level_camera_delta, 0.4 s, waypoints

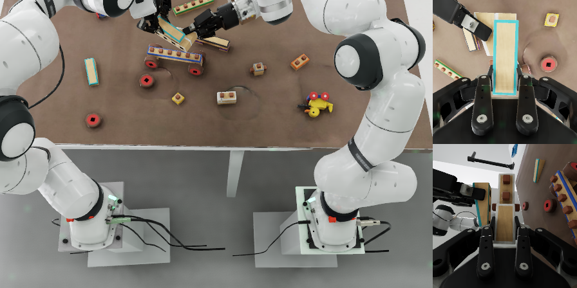R -92 964 751, -91 12 -39, 5 98 19, 32. L -162 919 745, 21 97 10, -54 20 -81, 32. Camera 1153, 0 93 36, 100 0 0

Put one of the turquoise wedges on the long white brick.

R500500500500500500468 L500507504500500500468
